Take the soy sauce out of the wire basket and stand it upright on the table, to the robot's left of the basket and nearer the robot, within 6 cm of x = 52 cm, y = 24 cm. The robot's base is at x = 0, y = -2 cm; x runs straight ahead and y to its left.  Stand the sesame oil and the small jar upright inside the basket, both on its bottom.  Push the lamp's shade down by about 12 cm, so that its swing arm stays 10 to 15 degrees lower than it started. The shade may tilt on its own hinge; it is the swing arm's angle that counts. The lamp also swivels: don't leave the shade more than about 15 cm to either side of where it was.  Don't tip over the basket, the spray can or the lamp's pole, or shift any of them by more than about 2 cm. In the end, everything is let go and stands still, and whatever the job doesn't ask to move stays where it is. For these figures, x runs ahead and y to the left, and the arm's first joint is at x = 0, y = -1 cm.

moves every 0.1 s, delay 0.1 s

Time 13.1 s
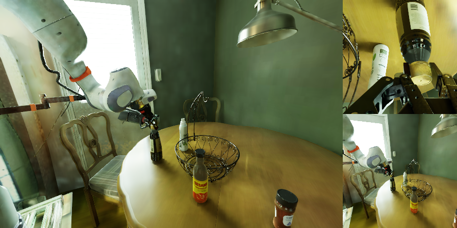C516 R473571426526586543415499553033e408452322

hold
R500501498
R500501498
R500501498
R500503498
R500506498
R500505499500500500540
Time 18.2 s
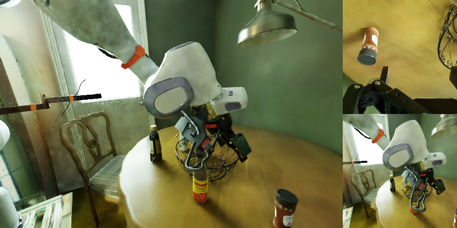C516 R548566344546587516472498596087e423453312

R537535476498505501500
R539536476498505501500
R541537474498506501500
R536536477498504501500
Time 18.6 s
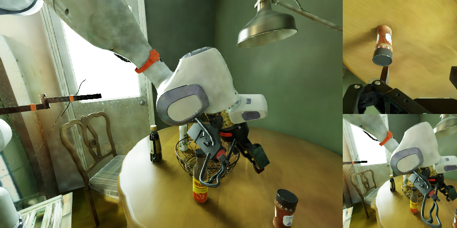C516 R556570337547588512478498598087e430456314

R533536479498504501500
R529535482498503501500
R526533484498503501500
R523532486498502501500
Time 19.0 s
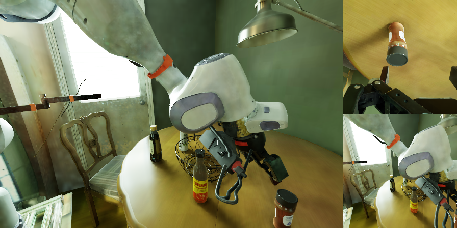C516 R563574331547588510483498598087e436460315

R521530488498502501500
R518529489
R517528490499502501500
R515528490
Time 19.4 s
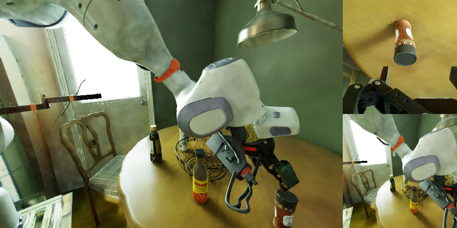C516 R566576329547588508484499599087e439462315

R515528490499502501500
R514528490
R512527492
R510525494
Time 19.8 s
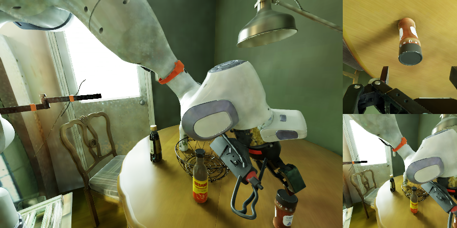C516 R568577327547588507486499599087e441463315

R508524496
R507524496
R506524496
R506524496
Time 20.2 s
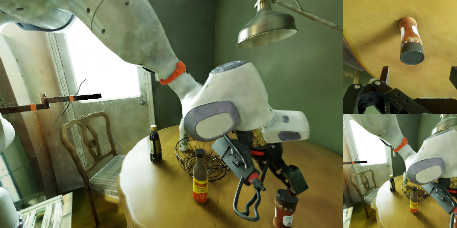C516 R569578327547588507487499599087e442464316

R506522497
R504518498
R503511500
R501504501
